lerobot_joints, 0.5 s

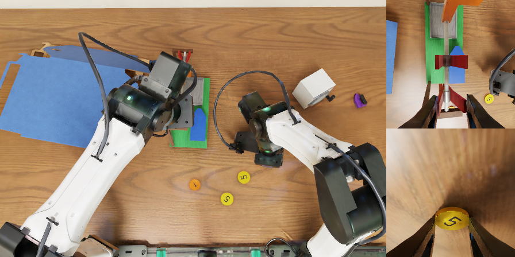R joints 23 106 61 -54 13 -53, 267 -181 14, -6 -27 -96, 97 -23 0, 34. L joints -30 89 85 -61 2 -28, 319 68 208, 35 -22 -91, -5 -98 21, 30. Camera 53 36 883, 32 0 -95, 0 -100 0
{"right_j1.pos": 23.3, "right_j2.pos": 106.1, "right_j3.pos": 61.4, "right_j4.pos": -53.9, "right_j5.pos": 12.9, "right_j6.pos": -52.8, "right_grip.pos": 36, "left_j1.pos": -30.1, "left_j2.pos": 89.0, "left_j3.pos": 84.8, "left_j4.pos": -60.6, "left_j5.pos": 1.8, "left_j6.pos": -28.2, "left_grip.pos": 32}

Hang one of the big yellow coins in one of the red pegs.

{"right_j1.pos": 22.8, "right_j2.pos": 100.5, "right_j3.pos": 67.1, "right_j4.pos": -63.3, "right_j5.pos": 9.8, "right_j6.pos": -54.1, "right_grip.pos": 29, "left_j1.pos": -30.2, "left_j2.pos": 89.3, "left_j3.pos": 84.7, "left_j4.pos": -60.8, "left_j5.pos": 1.6, "left_j6.pos": -27.9, "left_grip.pos": 11}
